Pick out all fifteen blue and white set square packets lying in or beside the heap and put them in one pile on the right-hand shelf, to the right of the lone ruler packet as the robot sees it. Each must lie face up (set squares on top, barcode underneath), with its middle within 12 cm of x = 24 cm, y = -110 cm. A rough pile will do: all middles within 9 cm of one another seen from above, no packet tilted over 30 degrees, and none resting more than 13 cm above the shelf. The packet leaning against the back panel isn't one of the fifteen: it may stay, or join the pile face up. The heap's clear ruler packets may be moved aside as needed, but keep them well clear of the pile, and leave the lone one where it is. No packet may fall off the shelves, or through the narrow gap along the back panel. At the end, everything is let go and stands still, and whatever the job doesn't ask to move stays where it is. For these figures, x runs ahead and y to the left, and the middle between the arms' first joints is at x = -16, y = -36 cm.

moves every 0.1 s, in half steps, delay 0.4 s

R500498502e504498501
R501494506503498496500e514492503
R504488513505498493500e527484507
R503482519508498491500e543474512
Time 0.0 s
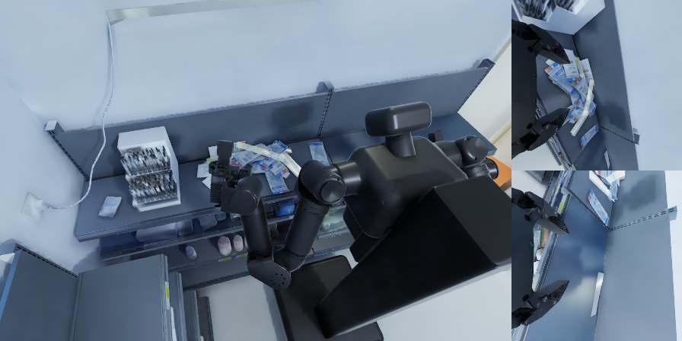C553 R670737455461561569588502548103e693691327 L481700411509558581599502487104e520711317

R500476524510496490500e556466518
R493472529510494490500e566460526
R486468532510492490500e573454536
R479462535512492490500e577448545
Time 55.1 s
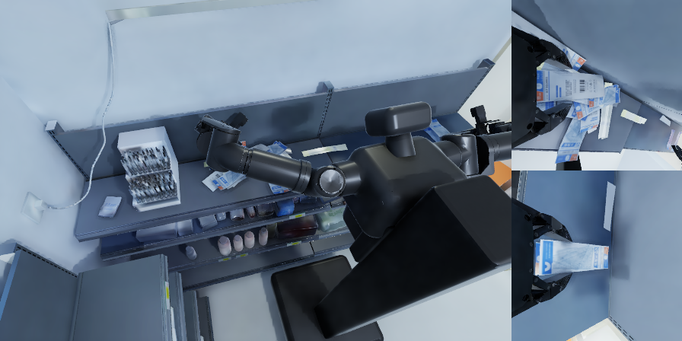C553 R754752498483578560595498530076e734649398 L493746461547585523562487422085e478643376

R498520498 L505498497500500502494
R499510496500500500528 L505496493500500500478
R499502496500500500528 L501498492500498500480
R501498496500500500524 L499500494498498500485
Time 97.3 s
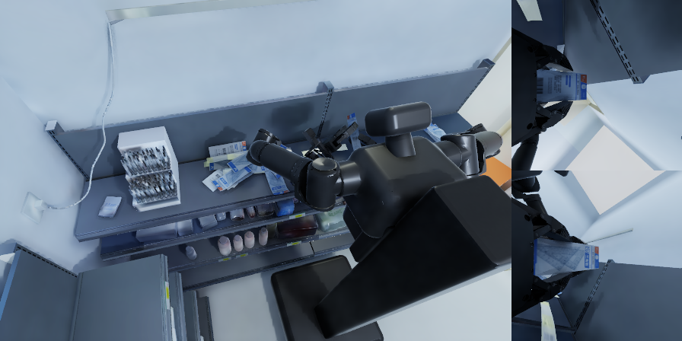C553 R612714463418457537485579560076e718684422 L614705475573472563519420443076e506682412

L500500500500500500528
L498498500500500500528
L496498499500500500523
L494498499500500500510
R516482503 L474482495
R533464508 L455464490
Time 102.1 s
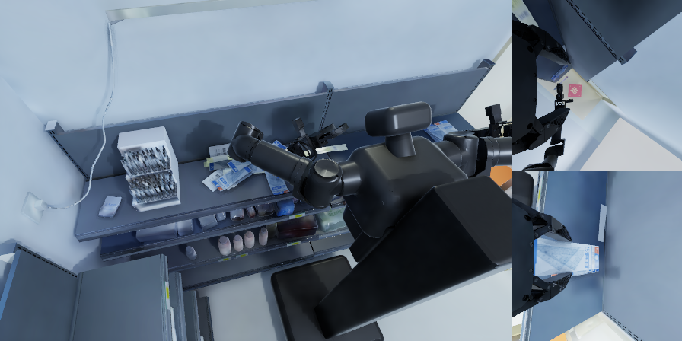C553 R749735486479572567595500530076e734638379 L599699465589483542523437426103e489660400

L255596518509508587500e479426435
L226576517503498584500e482436432
L220550510499490575500e486448434
L234526500496484564500e489460439
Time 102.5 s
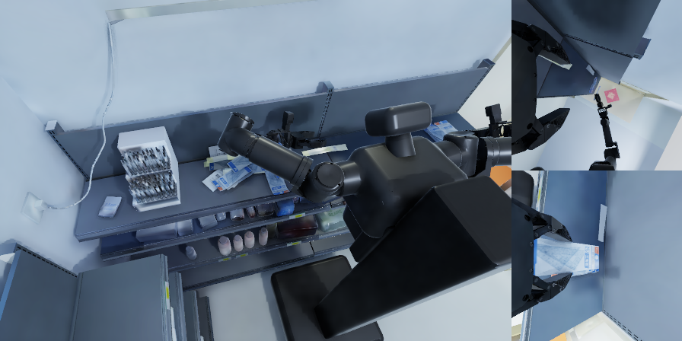C553 R749735486479572567595500530076e734638379 L565724462590538522535469411103e484643390

L270508491494482554500e491470448
L324496486495484540500e495480458
L396490491498490522500e496488475
L458492498501496508500e498496489
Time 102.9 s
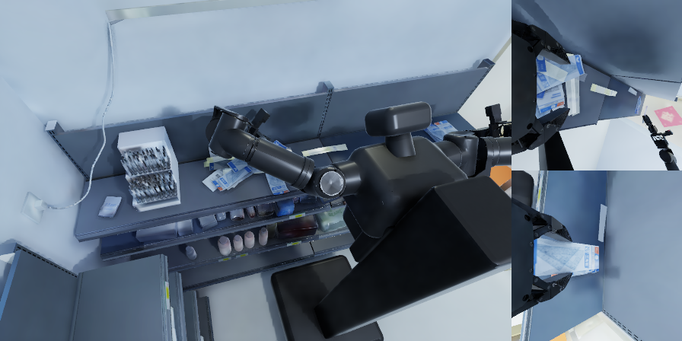C553 R749735486479572567595500530076e734638379 L516736461562575523549487414103e481634380

L490496500
hold
hold
hold
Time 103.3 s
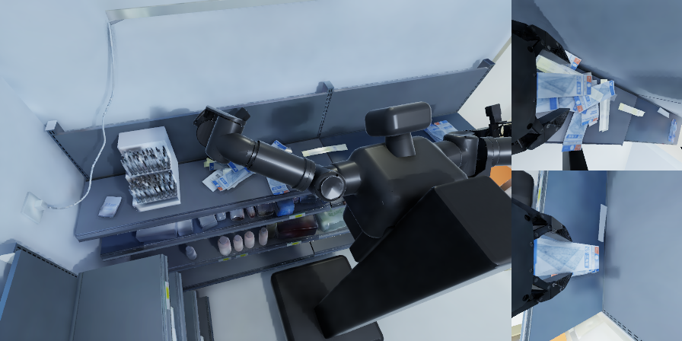C553 R749735486479572567595500530076e734638379 L493736459545585525557494418103e480631374

hold
R500504510
R502510521
R501514527 L500506500500500500483
R503512527 L500512500500500500483
R503512527 L500516498500500500485
R504510525 L500516500500500500493
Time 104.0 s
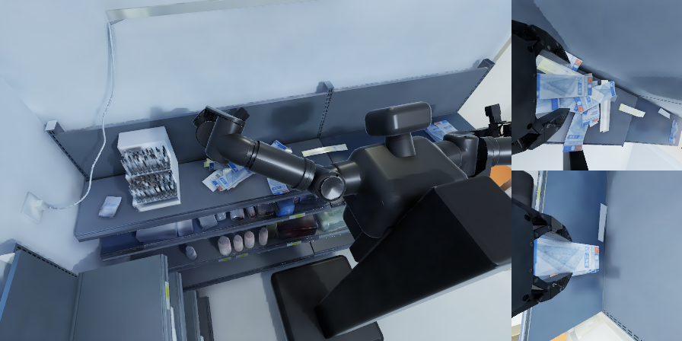C553 R750736487479572566595500530076e734639381 L492735459545586525557495418103e480631374

R502510525 L500520500
R503510527 L502528500502500500500
R501512529 L502532498
R501512527 L503530496
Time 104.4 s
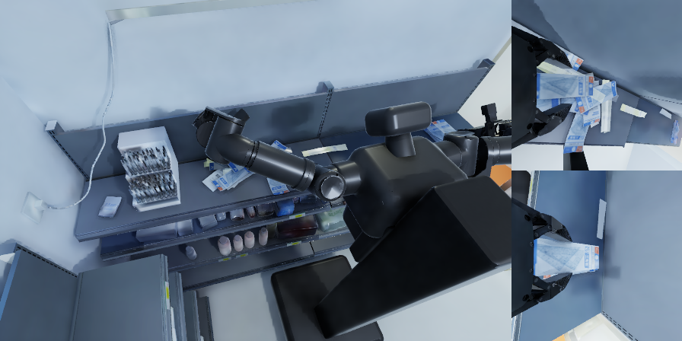C553 R750739493479572566595500530076e735643386 L492738458545586525557494418085e480633375

R501512527 L502524498
R503512527 L502522498
R503512527 L502520498502498498500
R504510525 L502518500
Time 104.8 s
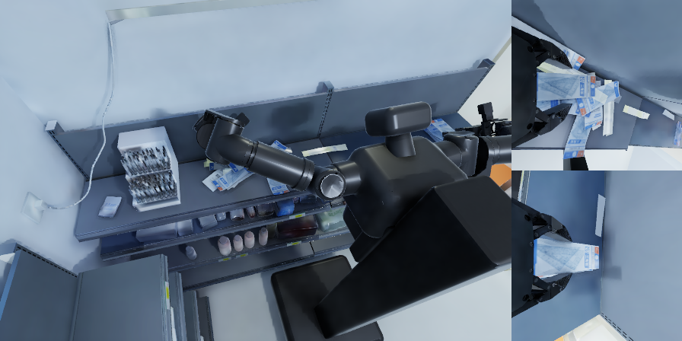C553 R751742497479572566595500530076e735646390 L492743458545586526557495418085e480635376

R502512523 L502516500
R502516525 L502514500
R502518523 L502514500
R501520516 L502510502
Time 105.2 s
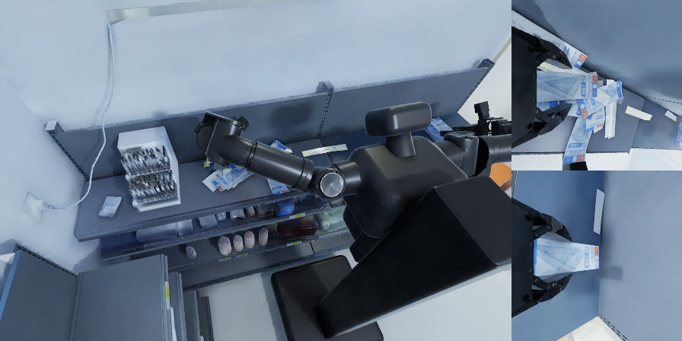C553 R751744502479572566595500530076e734649395 L492747458545585527558495419085e479637377

R502522511 L502508502
R501520504 L504502501500502500494
R500518500 L507498497500502500494
R500508498500500500529 L507496495500502500477
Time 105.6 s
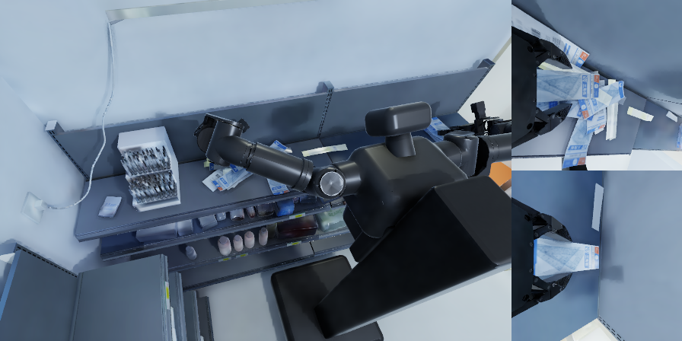C553 R752748507479571567595500530076e734653400 L492750458545585527558495419085e479638377

R500502498498500500529 L505494495500500500480
R502496500500500500524 L503498496500500500485
R502494502500500500511 L502500500500500500488
R502486500 L502490500500500500488
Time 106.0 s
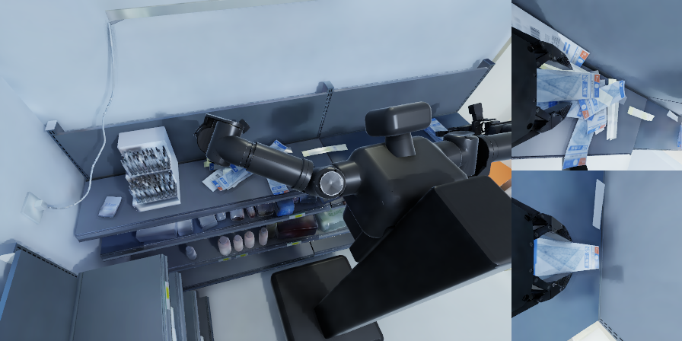C553 R752751507479572567595500530079e733654402 L493750457545585526557495418077e479638377

R502478500 L502482500500500500488
R500458500 L502462500
R496446497 L502448498
R492430476 L508430481
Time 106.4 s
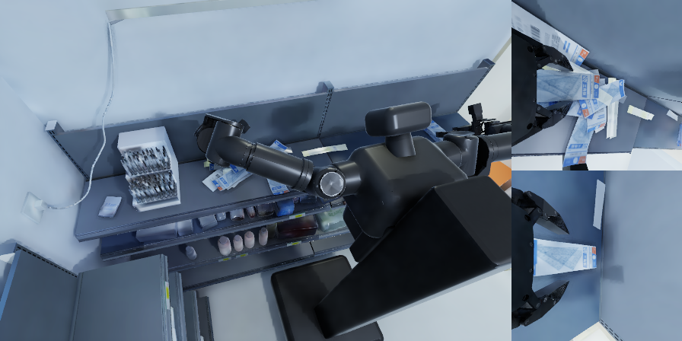C553 R752750507479572566595500530104e733653401 L493749456545585526557495418075e479637376

R486424455 L513422462
R486422441 L517416452
R485422436 L515414450
R491454462 L509442473
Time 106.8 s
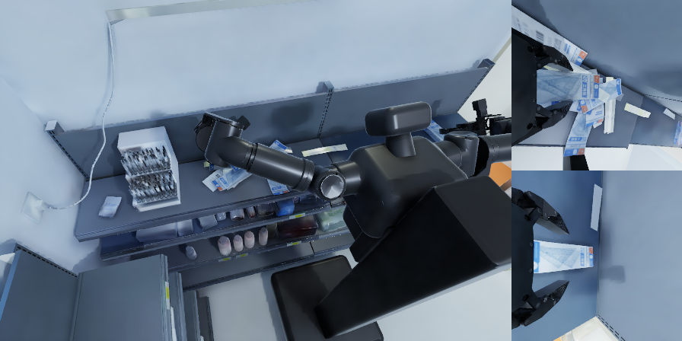C553 R751741504479572566595501530104e734648394 L494741453545586525557493418075e479632370

R496484487 L500470498
R494500499 L500492502
hold
hold
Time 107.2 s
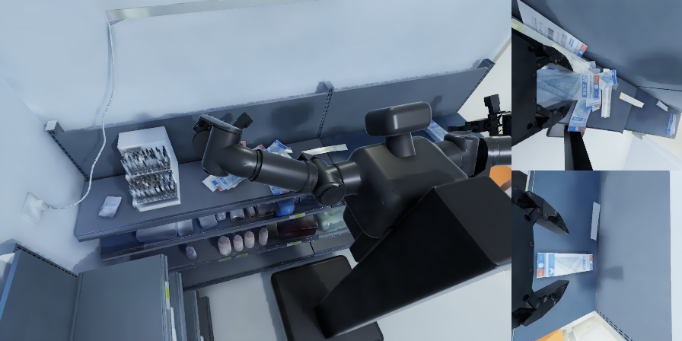C553 R750728493479572566595500530104e734640383 L497728444546585526557494418075e480625359

hold
hold
hold
L506494511504500503490e503494505
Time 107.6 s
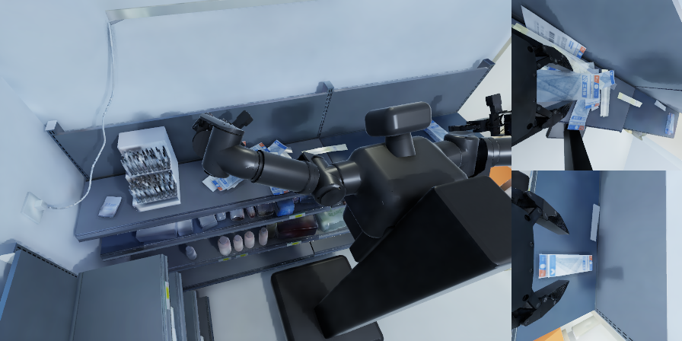C553 R749728493479572566595500530104e734639381 L496727444545585526557495418075e481622358

L526480537508504503490e510478522
L559464568513508506490e522460549
L603460592517514507490e537446578
L659466598518520503490e550444605
L713484590514526499490e565454626
L763508560510530492490e578470642
L799530522503530484490e587492648
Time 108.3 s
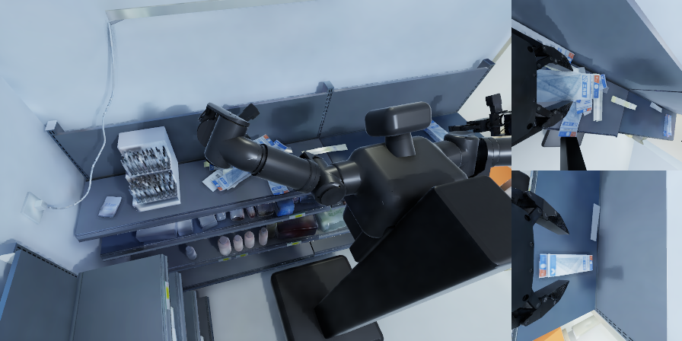C553 R749728493479572566595500530104e734639381 L507719458543584534555505417075e486617367

L810546473496530479490e592514643
L795548434490526476490e591530626
L752542410486522477490e583538603
L693530411487516481490e566536575
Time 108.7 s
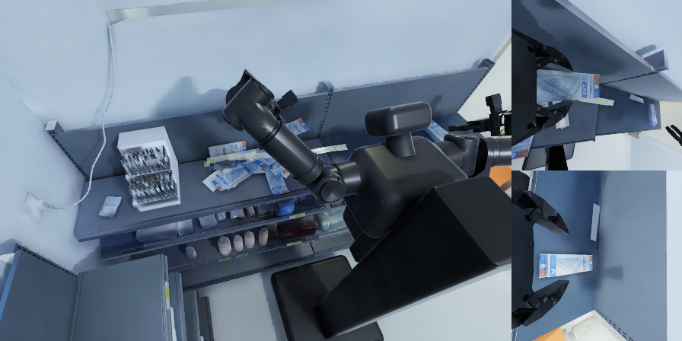C553 R749728493479572566595500530104e734639381 L556717474553577535542512410075e500611390

L617516438490510488490e541526544
L548508468495506495490e517514519
L511502494
hold
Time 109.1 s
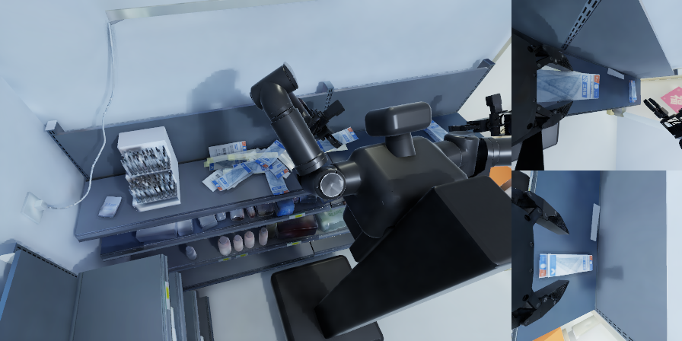C553 R749728493479572566595500530104e734639381 L606723461568569523530501405075e514614410

hold
hold
R468504506500492502500e501504504
R379514517494470509500e503516519
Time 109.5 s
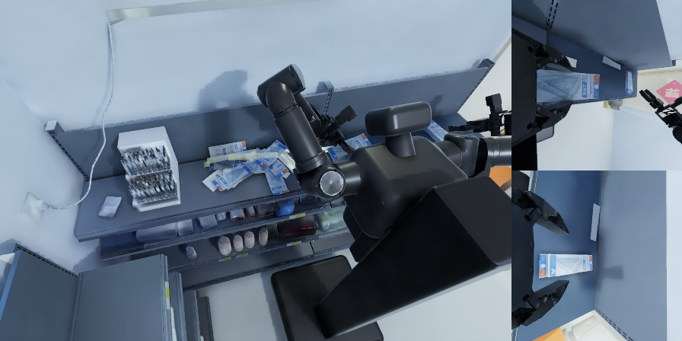C553 R749728493479572566595500530104e734640382 L612724457570568519528498404075e518617414

R264516524491440517500e505530542
R175500512488414520500e505542562
R286490504494444513500e502528543
R280470480496436509500e499528551
R232460433496408499500e493534572
R285456453501430504500e494526558
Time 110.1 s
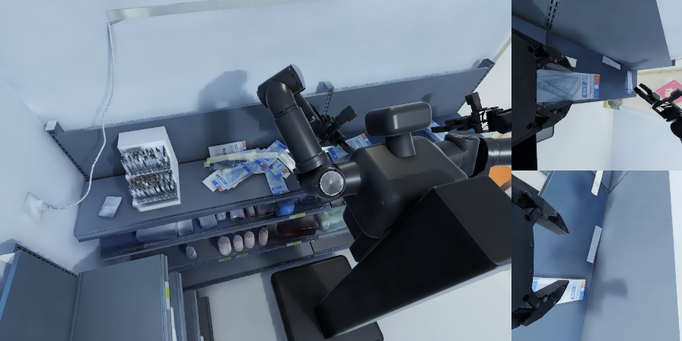C553 R704730495449573545574512566104e734644389 L612724457570568519528498404075e518617414

R328448438505434497500e487520559
R328444404507418483500e480522576
R311422390516408481500e471520590
R374432412522426480500e470510576
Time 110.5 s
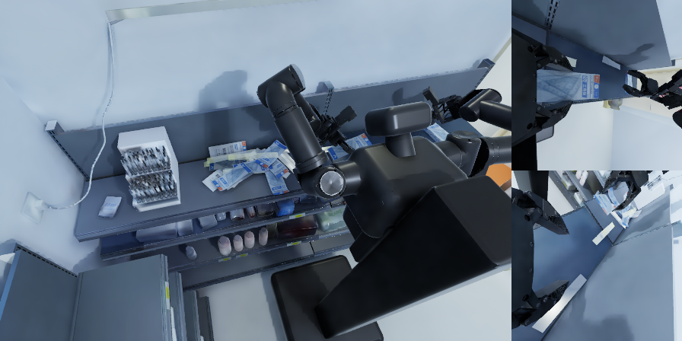C553 R665724487433572517538514591104e733650400 L612724457570568519528498404075e518617414

R418446434519446483500e475504558
R456468462512470488500e483500536
R481486484507488497500e493500515
R495496495
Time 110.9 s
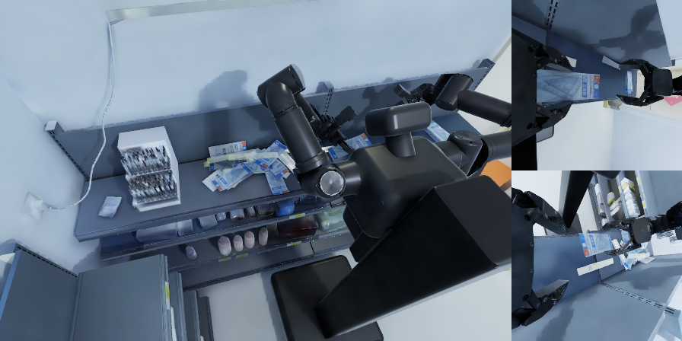C553 R634713466446583487482503598104e729653414 L612724457570568519528498404075e518617414

hold
hold
hold
R492506497
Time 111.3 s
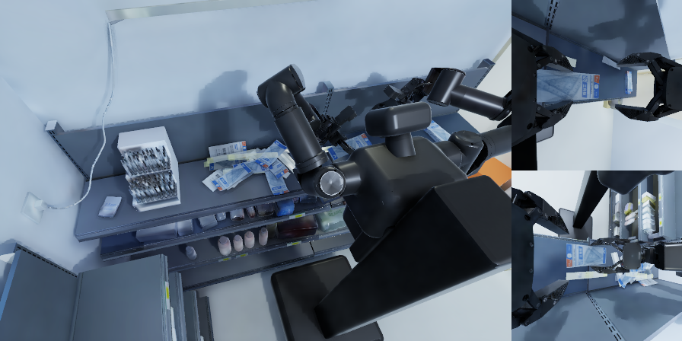C553 R630710463450586487473499596104e727653418 L612724457570568519528498404075e518617414

R489512496
R481518491
R480522488 Le482514499
R480520488 Le478516498
R481520491
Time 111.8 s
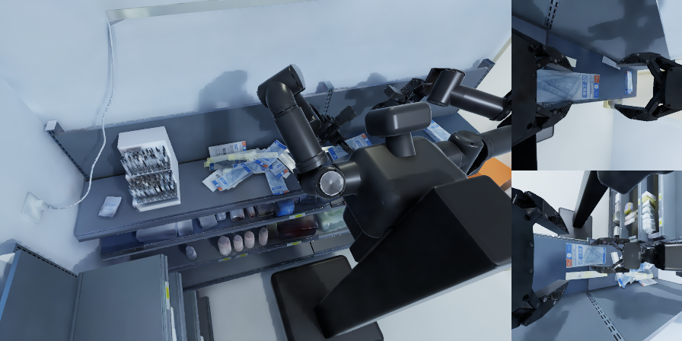C553 R628711463450585487473499596104e727653419 L612724457570568519528498404075e517617414

R479522490
R482522489
R480522488
R479522490 Le482514497
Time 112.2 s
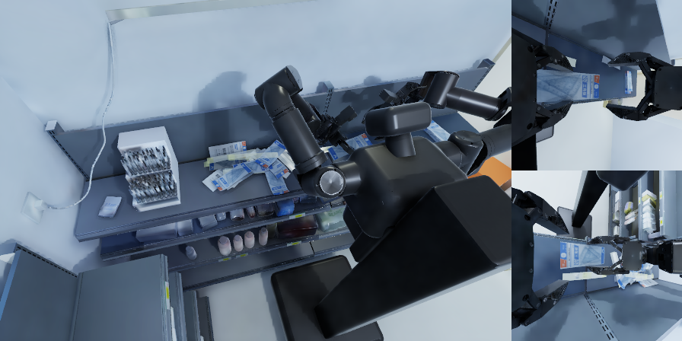C553 R625714462450585487473499596104e725654421 L613724457571568519528498404075e516618414

R480520488 Le482514497
R482520489
R480522488
R482522489
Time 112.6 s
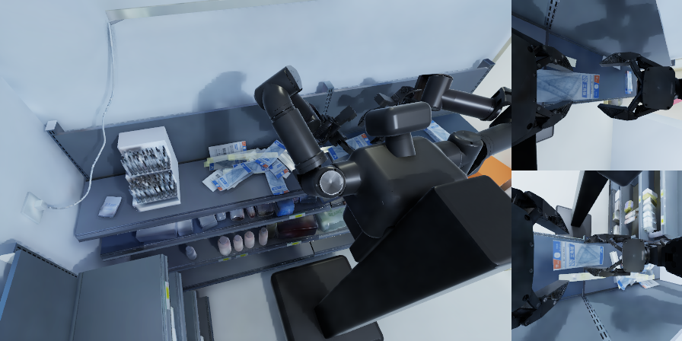C553 R621718460450585487473499596104e724656424 L612724457570568519528498404075e515619414

R484518489
R485516491
R491512494498498500460
R497510495498498498460
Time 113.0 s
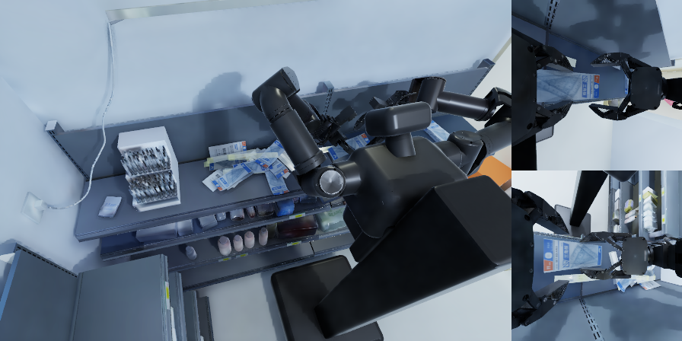C553 R617722459450585487473499596104e722657427 L612724457571568519528498404075e514620414

R500506498498500500464 Le490508498
R500502498498500500480 Le490508498
R500502500500500500488 L504498499
R500502500500500500488
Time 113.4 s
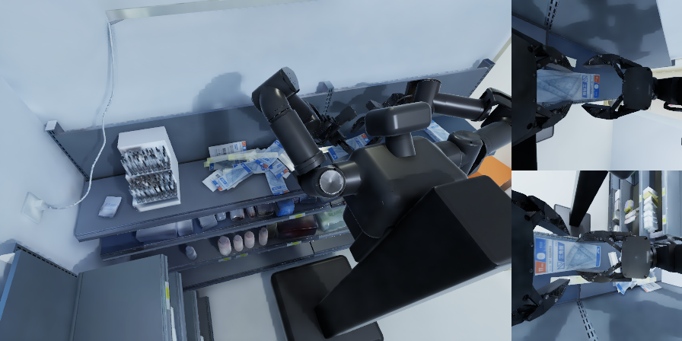C553 R616724458450586486473499596083e721658428 L612724457571568519528498404075e513620414

R500502500500500500488
hold
L502496500500500500529
L500494500500500500529
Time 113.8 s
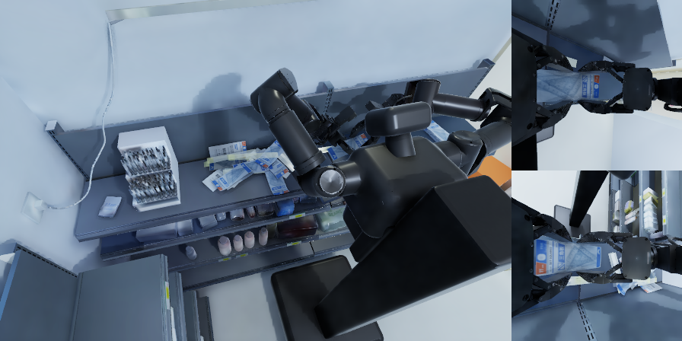C553 R616724458450586486472500596075e721659428 L612725457570569519528498404075e512621414

L498494500500500500523
L494498499500500500510
R523482506 L485472495
R547464511 L475444493
R567448522 L466418498
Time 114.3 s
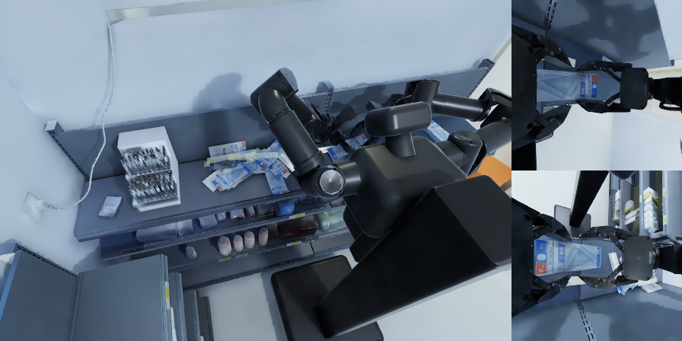C553 R616724458450586486473500596075e721658428 L613723457571568519528498404101e512620413

R575440526 L464406499
R547460521 L475438502
R516484511 L489476506
L494504499
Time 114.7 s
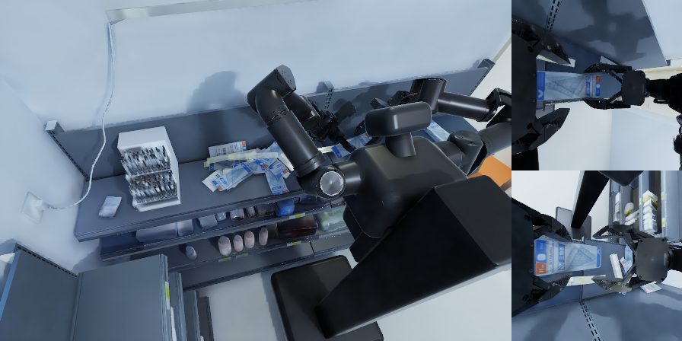C553 R623719459450585485471501596075e724656423 L610714455571568518527497404103e509616408

L494506499
L494506499
L494506499
L496504499
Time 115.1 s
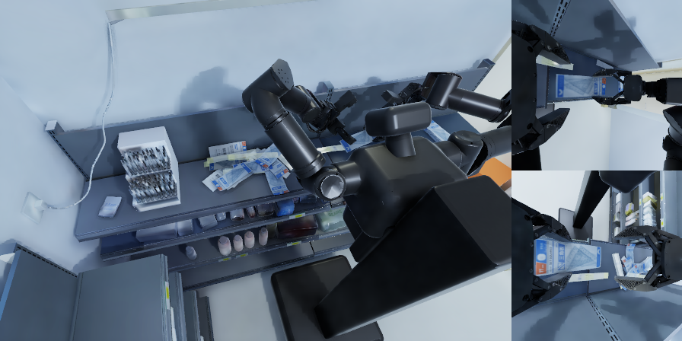C553 R629714461450586486473500596075e727654418 L607706456571567519528499404103e507610401

L496502499
hold
hold
hold
hold
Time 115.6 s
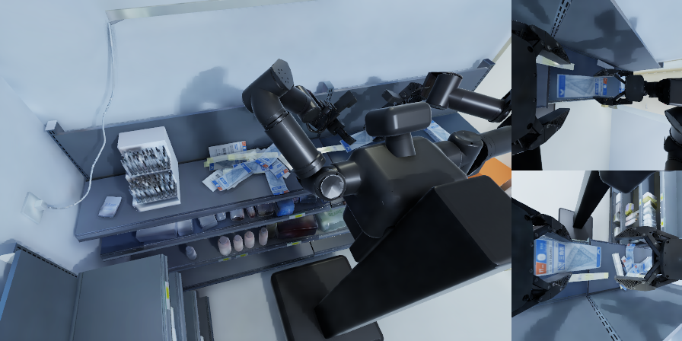C553 R629714461450586486473500596075e727654418 L607706456571568519528498404103e507610401

R503506505498504502490e503500496
R517518519490516508490e509500483
R539536544485534516490e517500464
R573556570480552523490e522498447
R613570592481570527490e524494433
R671582612486588524490e525490421
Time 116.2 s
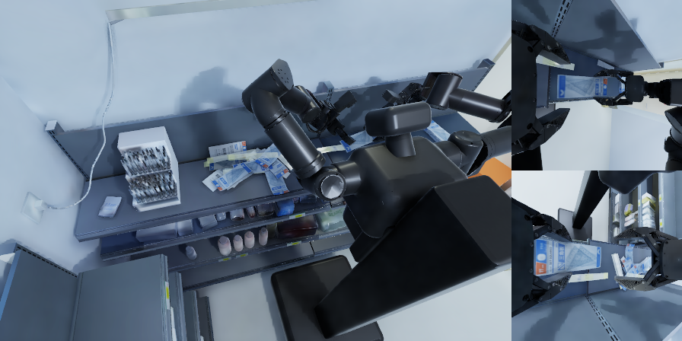C553 R630714462447583486476501597075e728653415 L607706456571568519528498404103e507610401

R733588616491600519490e521486416
R797586601500608510490e516482413
R701558547500566500490e508488447
R722548518501564492490e505484450
